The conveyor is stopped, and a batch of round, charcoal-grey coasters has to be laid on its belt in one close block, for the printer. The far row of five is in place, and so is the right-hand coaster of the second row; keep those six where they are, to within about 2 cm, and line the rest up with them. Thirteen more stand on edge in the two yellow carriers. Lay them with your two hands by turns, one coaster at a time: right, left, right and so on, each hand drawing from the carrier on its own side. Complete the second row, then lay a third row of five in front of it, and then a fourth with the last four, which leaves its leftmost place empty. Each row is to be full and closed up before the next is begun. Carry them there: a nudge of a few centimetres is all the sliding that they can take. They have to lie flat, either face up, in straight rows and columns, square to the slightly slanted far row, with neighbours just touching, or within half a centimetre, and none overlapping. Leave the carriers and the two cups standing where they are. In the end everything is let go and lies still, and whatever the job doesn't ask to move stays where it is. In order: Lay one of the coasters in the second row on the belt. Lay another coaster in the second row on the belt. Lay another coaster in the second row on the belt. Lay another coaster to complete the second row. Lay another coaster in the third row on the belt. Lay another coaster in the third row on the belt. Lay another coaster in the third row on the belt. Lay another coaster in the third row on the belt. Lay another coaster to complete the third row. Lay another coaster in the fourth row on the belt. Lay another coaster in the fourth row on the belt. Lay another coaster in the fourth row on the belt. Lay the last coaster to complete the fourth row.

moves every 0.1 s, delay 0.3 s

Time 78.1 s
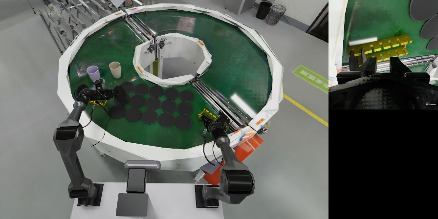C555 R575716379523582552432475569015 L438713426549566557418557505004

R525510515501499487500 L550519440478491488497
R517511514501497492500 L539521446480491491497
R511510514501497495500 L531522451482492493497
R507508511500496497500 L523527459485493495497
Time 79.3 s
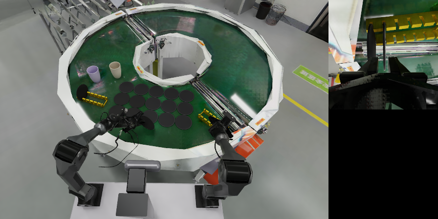C555 R589720384542574553431489571015 L474724388559569542442572463004

L499521493495503503497
L499521492495503503497
L499520492495503503497
L499520492495503503497
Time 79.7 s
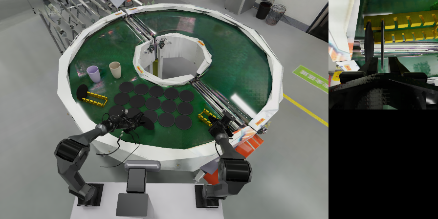C555 R589720385542573553429489570015 L474725389558569543442572463004

L500517493496503502497
L500511494497502501497
L501505496
L501501497
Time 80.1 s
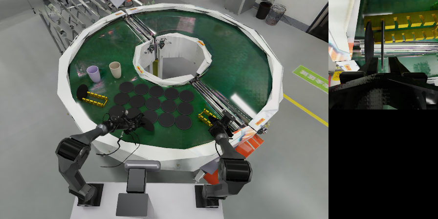C555 R589720385542573553429490570015 L474729388557571540441570461004

hold
hold
hold
hold
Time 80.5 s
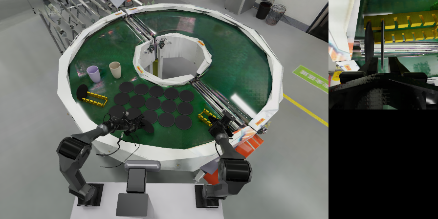C555 R589720385542573553429490570015 L474731387558572539440569461004

hold
R501501501501499500500 L503503499
R502502503503498499500 L506506498
R503504504503498500500 L506507498
R503507504503498500500 L504506500
R503509503 L501503503
R502509502 L499501503
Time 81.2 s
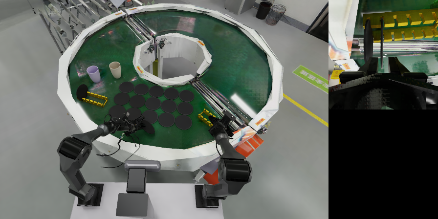C555 R590720386542572556428489568015 L476732385558572537439569461004

R502507501 L499500503
R502506500 L499500503
R502505498 L499503503
R501503498 L499505503
